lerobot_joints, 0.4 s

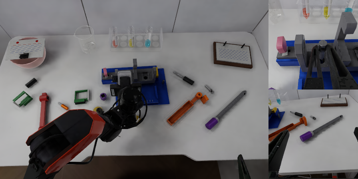R joints 1 2 -1 -1 -1 5, 129 -330 146, 100 -1 -5, -1 -100 -4, 94. L joints -46 130 -60 -56 49 -11, 431 45 97, 98 5 -18, 5 -100 0, 11. Camera 68 17 696, 46 -1 -89, -1 -100 0
{"right_j1.pos": 0.5, "right_j2.pos": 1.8, "right_j3.pos": -0.6, "right_j4.pos": -0.6, "right_j5.pos": -1.2, "right_j6.pos": 5.3, "right_grip.pos": 99, "left_j1.pos": -46.1, "left_j2.pos": 129.6, "left_j3.pos": -59.6, "left_j4.pos": -56.3, "left_j5.pos": 49.3, "left_j6.pos": -11.2, "left_grip.pos": 11}

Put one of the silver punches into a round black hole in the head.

{"right_j1.pos": 0.5, "right_j2.pos": 1.8, "right_j3.pos": -0.6, "right_j4.pos": -0.6, "right_j5.pos": -1.2, "right_j6.pos": 5.3, "right_grip.pos": 99, "left_j1.pos": -46.3, "left_j2.pos": 131.0, "left_j3.pos": -57.7, "left_j4.pos": -61.0, "left_j5.pos": 49.7, "left_j6.pos": -10.7, "left_grip.pos": 0}
